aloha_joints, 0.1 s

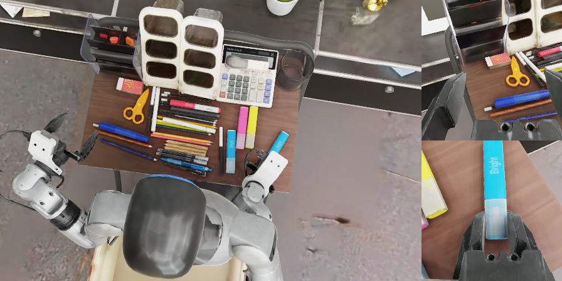R joints 32 -19 19 -39 43 29 -50, 180 -190 11, 67 -28 -68, -42 -90 -4, 24. L joints 19 23 72 -37 -16 49 -83, 174 282 170, 90 -33 -28, -34 -94 3, 84. Camera 46 -43 1014, 17 2 -99, 16 -99 1
[0.325, 0.397, 1.254, -0.651, -0.275, 0.860, -1.452, 1.00, 0.556, -0.326, 0.332, -0.687, 0.755, 0.504, -0.881, 0.28]

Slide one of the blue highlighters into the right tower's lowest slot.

[0.325, 0.397, 1.254, -0.651, -0.275, 0.860, -1.452, 1.00, 0.555, -0.326, 0.327, -0.698, 0.769, 0.511, -0.888, 0.22]
